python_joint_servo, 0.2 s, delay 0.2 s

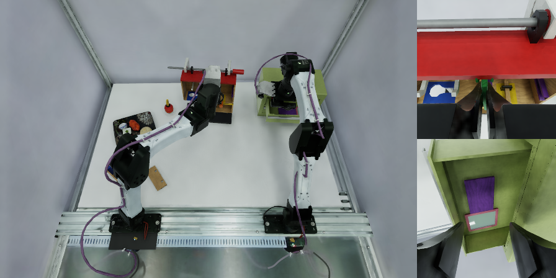R joints 2 130 139 -86 0 -84, 474 -325 184, 23 -1 -97, 97 -7 23, 63. L joints -43 110 89 8 -36 -7, 478 -1 265, 98 -11 -16, -11 -99 0, 6. Camera -174 2 951, 51 1 -86, 1 -100 -1
right.servo_j([0.028, 2.272, 2.425, -1.503, 0.008, -1.468])
right.gripper.move(0.063)
left.servo_j([-0.750, 1.914, 1.559, 0.134, -0.621, -0.129])
left.gripper.move(0.006)

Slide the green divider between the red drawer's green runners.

right.gripper.move(0.062)
left.servo_j([-0.740, 1.943, 1.559, 0.209, -0.625, -0.107])
left.gripper.move(0.000)
